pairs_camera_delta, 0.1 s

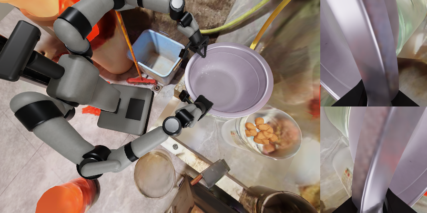R 223 -5 523, 64 -15 75, 43 -74 -51, 17. L 235 -279 584, 60 51 61, -35 -52 78, 15. Camera 1063, -12 -23 -97

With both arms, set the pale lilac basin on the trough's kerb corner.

R: position x=-12 y=+7 z=-1 rotation rx=-0.1 ry=+0.5 rz=-0.2 grip=-17 | L: position x=-13 y=+7 z=+1 rotation rx=+0.0 ry=+0.6 rz=-0.4 grip=-15
